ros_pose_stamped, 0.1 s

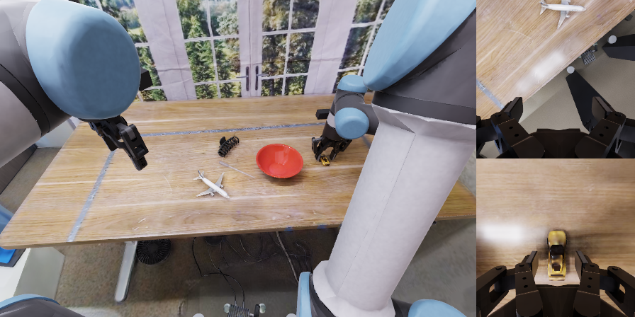R 555 -321 27, 0 0 -100, 0 -100 0, 46. L 330 243 308, 0 -2 -100, -66 -75 1, 85. Camera 0 46 623, 69 -5 -72, -8 -100 -1
right_pose: {position: {x: 0.5554, y: -0.3206, z: 0.0267}, orientation: {x: -1.000, y: 0.000, z: -0.002, w: 0.000}}
right_gripper: {position: 0.0459}
left_pose: {position: {x: 0.3298, y: 0.2434, z: 0.3085}, orientation: {x: 0.936, y: -0.352, z: 0.005, w: 0.006}}
left_gripper: {position: 0.0850}

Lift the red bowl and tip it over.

right_pose: {position: {x: 0.5555, y: -0.3206, z: 0.0323}, orientation: {x: -1.000, y: 0.000, z: 0.001, w: 0.000}}
right_gripper: {position: 0.0517}
left_pose: {position: {x: 0.3297, y: 0.2434, z: 0.3084}, orientation: {x: 0.936, y: -0.352, z: 0.005, w: 0.006}}
